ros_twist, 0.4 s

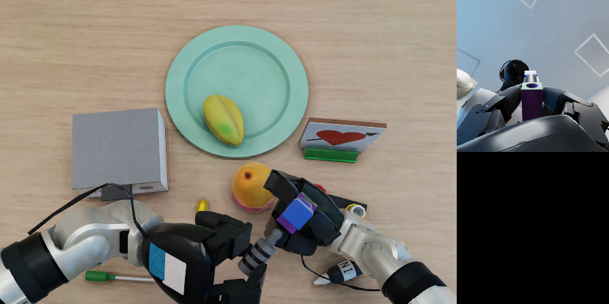R 220 -64 216, -17 21 96, 71 71 -3, 23, tips -7 65 133, -8 96 127, -46 39 61. L 165 -10 197, 20 -80 -57, -73 -51 46, 21, tips 2 71 124, 3 99 129, 44 45 57. Camera 145 10 728, 27 1 -96, -1 -100 -2

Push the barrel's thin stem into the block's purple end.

right_twist: {linear: {x: 0.000, y: 0.000, z: 0.000}, angular: {x: 0.00, y: 0.00, z: 0.00}}
right_gripper: {position: 0.002}
right_thumb: {thumb_x: 0.000, thumb_y: 0.000, thumb_z: 0.000}
right_index: {index_x: 0.000, index_y: 0.000, index_z: 0.000}
right_middle: {middle_x: 0.000, middle_y: 0.000, middle_z: 0.000}
left_twist: {linear: {x: 0.016, y: -0.016, z: 0.006}, angular: {x: 0.02, y: -0.01, z: -0.04}}
left_gripper: {position: 0.001}
left_thumb: {thumb_x: 0.000, thumb_y: 0.000, thumb_z: 0.000}
left_index: {index_x: 0.000, index_y: 0.000, index_z: 0.000}
left_middle: {middle_x: 0.000, middle_y: 0.000, middle_z: 0.000}
